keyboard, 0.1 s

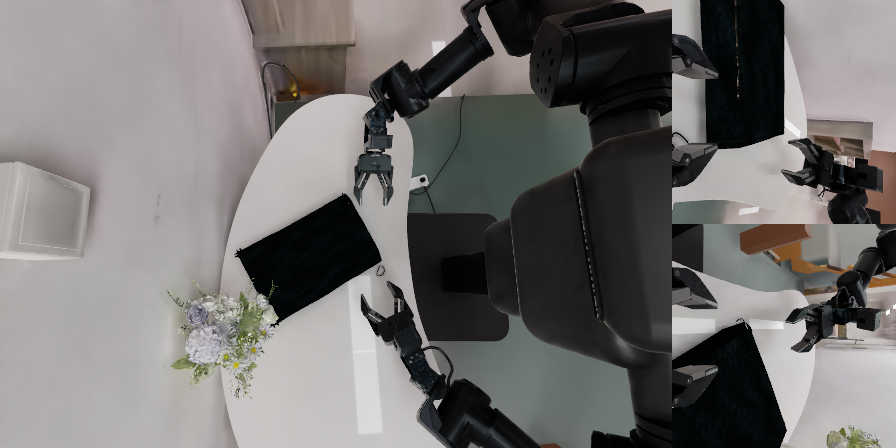R 96 785 201, 0 37 -93, -100 0 0, 57. L 100 783 -28, -40 39 83, 90 -1 44, 65. Camera 894, 0 98 18, 100 0 0

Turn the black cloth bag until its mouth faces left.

R> a5 r1 q1 x3 L> a4 f3 s8 z4
